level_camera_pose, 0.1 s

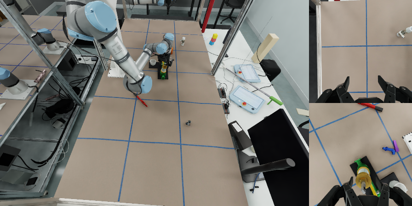R 109 885 1043, -7 100 0, -86 -6 51, 76. L 185 763 1954, 0 100 4, -7 4 -100, 87. Camera 1009, 1 83 56, 100 -1 0
R527721511493600500414494551076 L546691738500600504493504400087

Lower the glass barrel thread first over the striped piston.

R528721511486599500415488551036
